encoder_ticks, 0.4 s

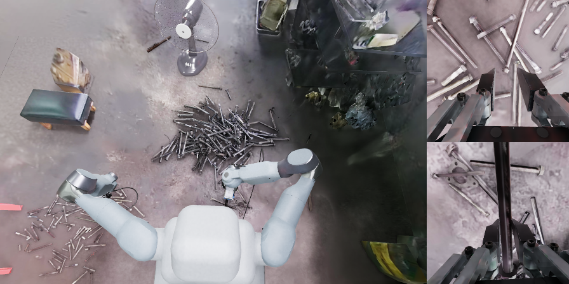R joints 23 62 -101 111 -16 -10 -52, 286 -93 178, -1 0 -100, 18 98 0, 16. L joints -26 -30 142 -75 88 -27 7, 215 700 106, -14 45 -88, 45 82 34, 27. Camera 56 -19 1564, 36 2 -93, 4 -100 -1
2309,2751,898,3315,1869,1932,1451,16,1751,1712,3661,1200,3054,1742,2128,27

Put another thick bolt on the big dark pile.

2336,2742,911,3332,1883,1940,1436,0,1541,1837,3726,1038,2951,1738,2308,28
